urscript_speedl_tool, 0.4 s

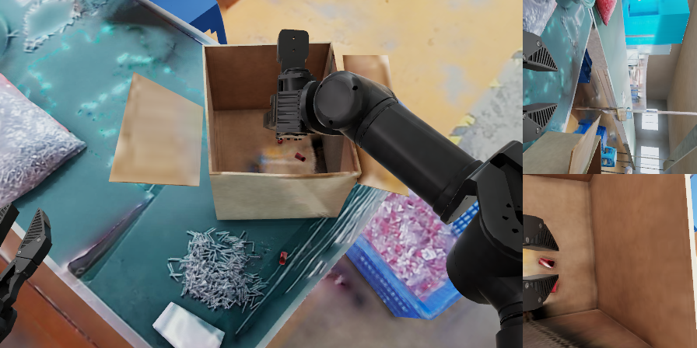R 59 791 485, -5 91 41, 100 5 0, 30. L -328 625 224, 17 15 97, 98 -2 -17, 40. Camera 863, 1 90 43, 100 -2 0

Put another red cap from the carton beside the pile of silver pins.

speedl(in_tool([-0.002, -0.002, 0.003, -0.01, -0.01, 0.00]), a=5) # right
rq_move(183) # right
speedl(in_tool([0.000, 0.000, 0.000, 0.00, 0.00, 0.00]), a=5) # left
rq_move(161) # left
